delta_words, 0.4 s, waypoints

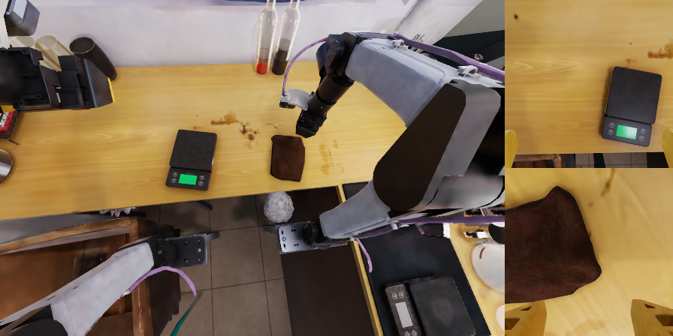R 186 454 296, -10 99 1, 37 3 93, 52. L -275 235 193, -3 87 49, 99 -2 11, 93. Camera 544, 6 95 31, 100 -6 0

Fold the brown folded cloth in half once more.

R left 9 down 60 away 3 tipnear 7 ccw 19 tipright 4 close 1
